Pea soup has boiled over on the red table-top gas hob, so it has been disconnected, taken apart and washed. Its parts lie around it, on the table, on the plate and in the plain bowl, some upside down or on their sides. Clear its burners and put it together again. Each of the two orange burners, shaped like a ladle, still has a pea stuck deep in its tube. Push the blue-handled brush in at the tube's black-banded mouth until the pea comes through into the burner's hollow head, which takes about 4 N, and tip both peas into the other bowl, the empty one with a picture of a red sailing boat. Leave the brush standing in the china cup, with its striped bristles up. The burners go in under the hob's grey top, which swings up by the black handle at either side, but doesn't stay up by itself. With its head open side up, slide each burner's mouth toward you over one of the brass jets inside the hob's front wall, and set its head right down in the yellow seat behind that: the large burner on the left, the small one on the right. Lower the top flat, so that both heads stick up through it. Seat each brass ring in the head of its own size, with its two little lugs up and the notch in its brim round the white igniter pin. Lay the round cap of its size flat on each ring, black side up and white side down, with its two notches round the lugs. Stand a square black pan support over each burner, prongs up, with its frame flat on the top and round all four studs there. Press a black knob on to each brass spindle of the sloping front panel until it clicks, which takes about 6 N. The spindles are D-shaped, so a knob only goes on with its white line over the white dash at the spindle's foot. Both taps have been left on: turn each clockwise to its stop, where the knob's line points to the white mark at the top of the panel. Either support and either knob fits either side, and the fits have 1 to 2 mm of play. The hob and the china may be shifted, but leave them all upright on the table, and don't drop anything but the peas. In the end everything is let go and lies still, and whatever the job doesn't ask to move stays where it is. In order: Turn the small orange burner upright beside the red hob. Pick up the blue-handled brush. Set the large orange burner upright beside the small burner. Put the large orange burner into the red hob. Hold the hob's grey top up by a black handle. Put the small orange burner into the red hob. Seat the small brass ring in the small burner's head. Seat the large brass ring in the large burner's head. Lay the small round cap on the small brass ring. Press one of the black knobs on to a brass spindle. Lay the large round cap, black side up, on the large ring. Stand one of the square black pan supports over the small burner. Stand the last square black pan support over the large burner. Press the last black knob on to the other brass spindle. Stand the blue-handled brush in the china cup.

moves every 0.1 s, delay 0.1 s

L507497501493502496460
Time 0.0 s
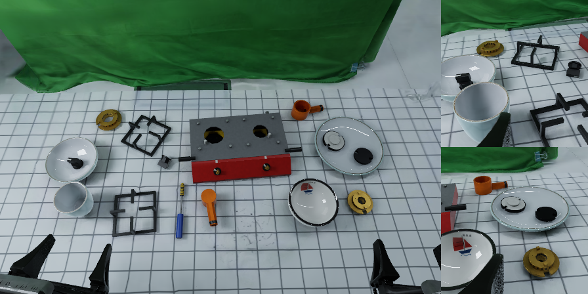C560 R583626276513528595599500486099 L437631278512533594599504486099

L513493503485504492460
L525488509474505488460
L534484515467504486472
L535490516467502488485
L533493517475497493500
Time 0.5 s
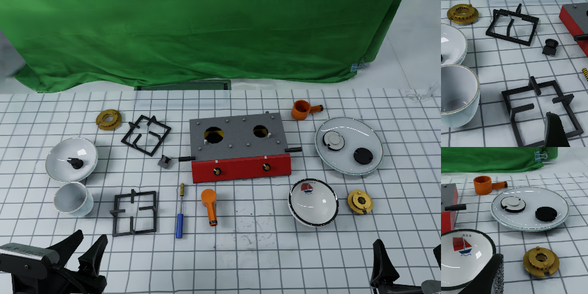C560 R583626276513528595599500486099 L446627281524561575597485481037

L537497523474494497500
L547502530474489502500
L558506533474488504500
L563515528480486507500
L563521523485486510500
